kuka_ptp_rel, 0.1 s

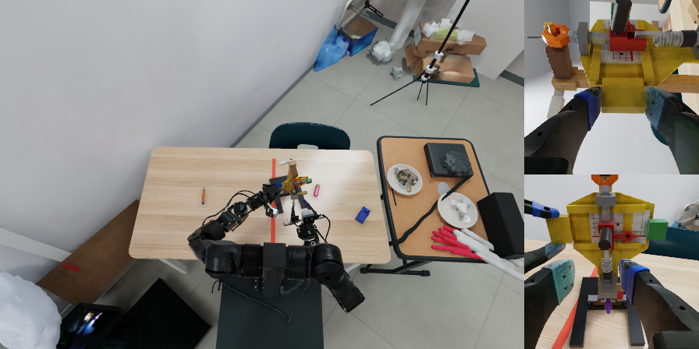R joints -23 30 -25 109 20 -17 18, 287 -103 229, 97 25 0, 25 -97 0, 35. L joints -28 -32 57 79 48 17 -16, 352 -29 225, 57 -82 0, -3 -2 -100, 34. Camera -160 24 1328, 46 2 -89, 4 -100 0

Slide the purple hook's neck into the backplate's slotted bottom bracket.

R: PTP_REL {A1 0.37, A2 -0.76, A3 0.49, A4 -0.15, A5 -0.53, A6 0.59, A7 -0.88}
R: GRIP(36.1)
L: GRIP(0.3)
